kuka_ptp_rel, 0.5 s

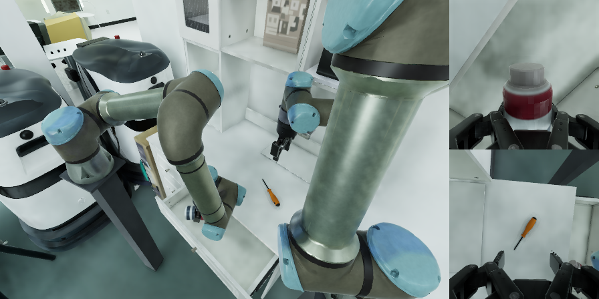R joints 110 -77 128 -142 -90 306, 369 -168 268, 0 0 -100, -97 26 0, 75. L joints 4 -19 95 26 93 -15, 148 111 -52, -7 20 -98, -93 -36 0, 64. Camera -261 -226 870, 65 31 -70, 43 -90 0

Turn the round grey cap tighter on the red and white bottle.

R: GRIP(74.8)
L: PTP_REL {A1 0.00, A2 2.38, A3 -1.56, A4 -0.83, A5 0.00, A6 0.00}
L: GRIP(23.7)
